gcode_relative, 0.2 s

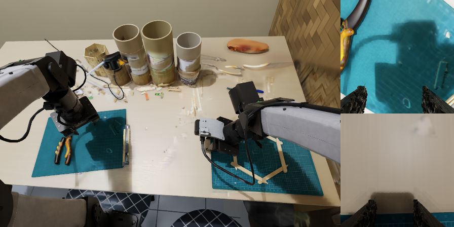R 263 -51 15, -1 49 -87, 100 4 2, 37. L 246 337 84, 1 16 -99, 72 -68 -10, 54. Camera 44 2 572, 49 14 -86, 15 -99 -8

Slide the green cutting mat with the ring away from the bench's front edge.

T1 G91 G1 X2.7 Y18.1 Z21.2 A-1.9 B-0.6 C0.8 S37.7
T2 G91 G1 X3.5 Y-46.0 Z5.2 A-3.5 B-0.2 C-13.3 S59.7
